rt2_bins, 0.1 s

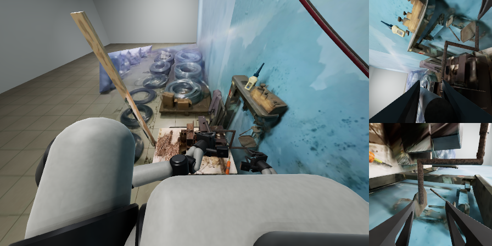R 378 -315 135, 90 17 -41, 42 -2 91, 50. L 384 -80 305, 70 -68 -23, -43 -14 -89, 35. Base. Camera 62 61 741, 69 0 -72, -1 -100 -1

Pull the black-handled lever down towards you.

0 128 128 128 128 128 128 114 126 128 121 133 123 126 159 128 128 128
